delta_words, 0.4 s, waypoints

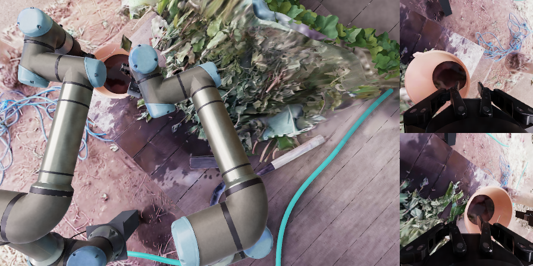R -224 993 262, -26 96 9, -92 -27 29, 53. L -428 989 327, 0 100 0, -95 0 30, 53. Camera 1195, 0 100 6, 100 0 0

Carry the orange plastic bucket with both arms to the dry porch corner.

R left 9 down 56 away 14 tipaway 0 close 5 L right 6 down 59 away 9 tipnear 1 close 5
